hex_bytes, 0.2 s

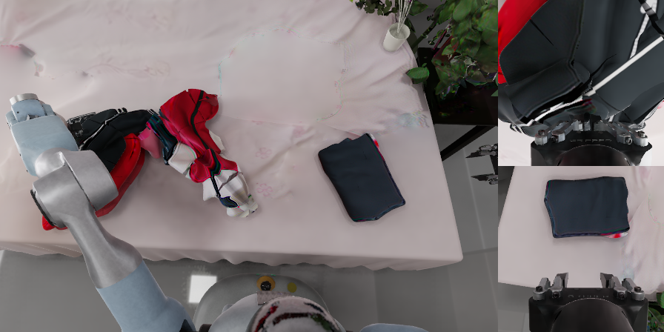R 578 787 294, -6 96 26, -23 -27 94, 49. L -559 964 469, -13 94 32, -92 0 -40, 10. Camera 1127, 0 94 35, 100 0 0

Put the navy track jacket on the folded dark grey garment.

8008008008008008008367E38105DA8447AE806FFF
